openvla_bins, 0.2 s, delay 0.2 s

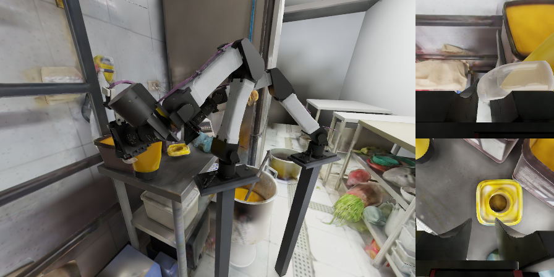R -102 7 688, -71 71 6, -26 -33 91, 40. L -255 41 430, -86 16 49, 42 -34 84, 15. Camera 929, 0 -93 -36

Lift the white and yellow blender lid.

128 127 128 128 128 128 116 129 129 129 128 129 127 0
